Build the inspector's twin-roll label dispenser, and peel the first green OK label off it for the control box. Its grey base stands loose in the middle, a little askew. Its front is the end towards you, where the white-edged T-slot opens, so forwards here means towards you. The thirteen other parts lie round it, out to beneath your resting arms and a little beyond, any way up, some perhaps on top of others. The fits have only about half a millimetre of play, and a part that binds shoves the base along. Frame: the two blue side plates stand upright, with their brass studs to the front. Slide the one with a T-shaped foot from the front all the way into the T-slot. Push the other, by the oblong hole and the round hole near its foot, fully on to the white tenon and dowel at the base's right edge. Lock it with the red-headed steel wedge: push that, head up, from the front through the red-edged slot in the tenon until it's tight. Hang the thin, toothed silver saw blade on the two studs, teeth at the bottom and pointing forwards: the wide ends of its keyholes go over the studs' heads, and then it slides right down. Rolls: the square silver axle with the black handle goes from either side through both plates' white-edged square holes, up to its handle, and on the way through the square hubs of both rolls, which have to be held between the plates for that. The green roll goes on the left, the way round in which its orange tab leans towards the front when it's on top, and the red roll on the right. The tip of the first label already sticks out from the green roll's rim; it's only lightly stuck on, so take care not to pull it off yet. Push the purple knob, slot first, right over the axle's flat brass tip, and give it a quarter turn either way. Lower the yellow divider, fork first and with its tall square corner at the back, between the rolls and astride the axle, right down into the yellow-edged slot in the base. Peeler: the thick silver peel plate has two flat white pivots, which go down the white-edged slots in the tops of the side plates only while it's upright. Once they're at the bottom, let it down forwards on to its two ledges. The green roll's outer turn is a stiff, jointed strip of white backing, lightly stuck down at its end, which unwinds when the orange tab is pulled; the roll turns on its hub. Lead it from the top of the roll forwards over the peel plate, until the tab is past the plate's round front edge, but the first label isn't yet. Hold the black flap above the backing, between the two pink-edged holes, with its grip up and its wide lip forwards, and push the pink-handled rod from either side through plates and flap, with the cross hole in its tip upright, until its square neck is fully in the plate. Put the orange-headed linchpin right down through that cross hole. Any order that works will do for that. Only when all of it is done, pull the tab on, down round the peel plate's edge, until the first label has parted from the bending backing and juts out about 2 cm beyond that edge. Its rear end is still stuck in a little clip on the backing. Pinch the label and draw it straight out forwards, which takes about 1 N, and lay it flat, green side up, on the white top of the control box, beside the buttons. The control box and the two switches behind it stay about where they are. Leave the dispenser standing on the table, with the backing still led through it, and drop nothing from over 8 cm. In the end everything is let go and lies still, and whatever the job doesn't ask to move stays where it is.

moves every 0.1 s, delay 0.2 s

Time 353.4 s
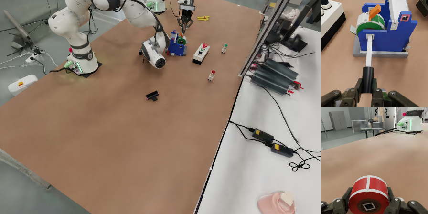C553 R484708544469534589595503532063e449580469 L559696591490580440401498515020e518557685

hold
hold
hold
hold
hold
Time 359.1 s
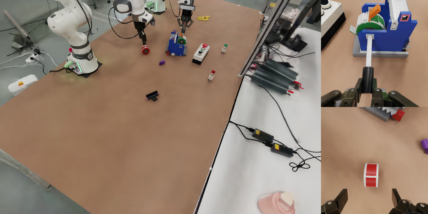C553 R481690539514599507538501407079e385551513 L559696591490580441401498515020e518557685

R506494501499503498500
R505494500499503498500
R505494501499503498500
R505494501499503498500
R504494500499502498500
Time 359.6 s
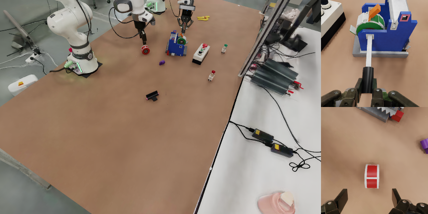C553 R482690539514599506536501407079e385551514 L559696591490580441401498515020e518557685

R503495499
R502497498
R500498499
hold
hold
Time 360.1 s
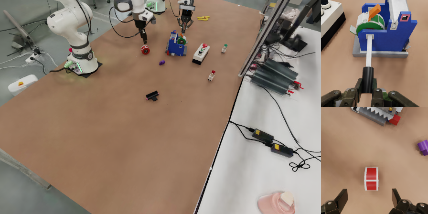C553 R483688539516599505535499406079e384551515 L559696591490580441401498515020e518557685

R498501500
R497501500
R497501500
R497501500
R498501500
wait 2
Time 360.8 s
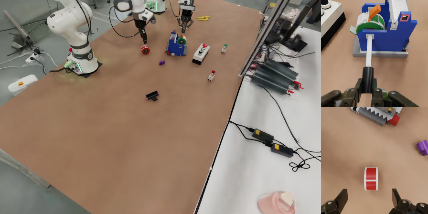C553 R483688539516599505535499406079e384552515 L559696591490580441401498515020e518557685

hold
R501508500500500500476
R502515501500500501476
R504520501500500501478
R506524504502500501493
R507524508504500501500
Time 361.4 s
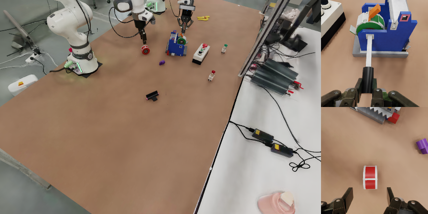C553 R482691538516599501535496406055e386552515 L559696591490580441401498515020e518557685

R507522512506500501500
R506514515508500501500
R507509517509500500500
R508505517509500499500
R508503517508500499500
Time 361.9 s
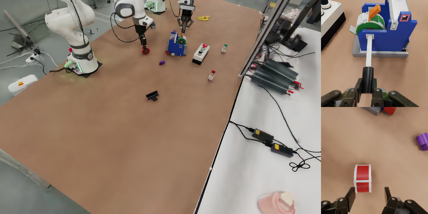C553 R482699536514599498534493406056e396552514 L559696591490580441401498515020e518557685

R509501517507499498500
R500500500500500500500
R500500500
R498500498
hold
